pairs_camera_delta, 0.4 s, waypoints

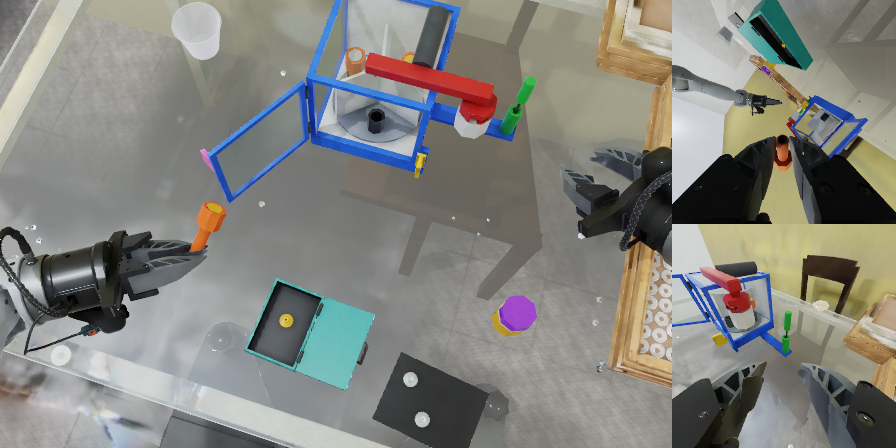R 297 -68 774, -40 -53 75, 89 -43 17, 42. L -163 32 746, 97 -23 10, -21 -52 83, 14. Camera 834, 0 -34 -94

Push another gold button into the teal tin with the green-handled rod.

R: position x=-41 y=-86 z=+27 rotation rx=+0.3 ry=+0.6 rz=-0.6 grip=-1 | L: rotation rx=+0.0 ry=+0.0 rz=+0.1 grip=-14
